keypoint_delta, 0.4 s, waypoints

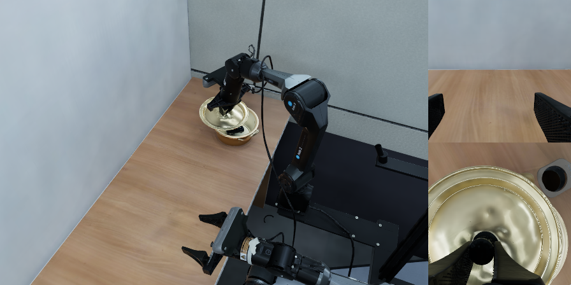R 42 866 935, -15 97 20, 79 0 61, 22. L -41 850 462, -89 22 41, 42 -2 91, 91. Camera 1007, 0 74 67, 100 -1 0

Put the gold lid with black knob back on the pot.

R540516516521500519489501487 L500500500500500500500500500
